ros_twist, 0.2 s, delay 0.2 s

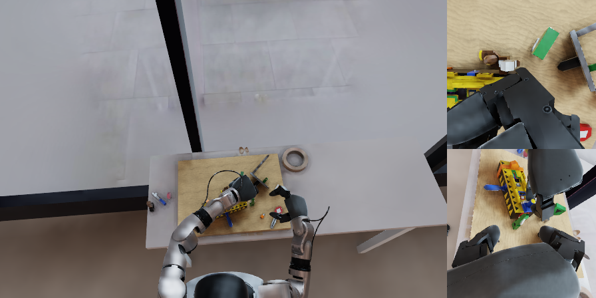R 308 -181 149, 30 75 -59, 90 -2 43, 55, tips -14 43 129, -15 107 126, -47 34 57. L 367 -80 97, 10 6 -99, 31 -95 -2, 11, tips 22 69 118, 26 86 123, 51 33 44. Camera -41 -21 1173, 49 0 -87, -3 -100 -2

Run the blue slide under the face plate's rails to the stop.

right_twist: {linear: {x: 0.000, y: 0.000, z: 0.000}, angular: {x: 0.00, y: 0.00, z: 0.00}}
right_gripper: {position: 0.060}
right_thumb: {thumb_x: 0.000, thumb_y: 0.000, thumb_z: 0.000}
right_index: {index_x: 0.000, index_y: 0.000, index_z: 0.000}
right_middle: {middle_x: 0.000, middle_y: 0.000, middle_z: 0.000}
left_twist: {linear: {x: 0.001, y: -0.002, z: 0.005}, angular: {x: 0.00, y: 0.00, z: 0.00}}
left_gripper: {position: 0.000}
left_thumb: {thumb_x: 0.000, thumb_y: 0.000, thumb_z: 0.000}
left_index: {index_x: 0.000, index_y: 0.000, index_z: 0.000}
left_middle: {middle_x: 0.000, middle_y: 0.000, middle_z: 0.000}
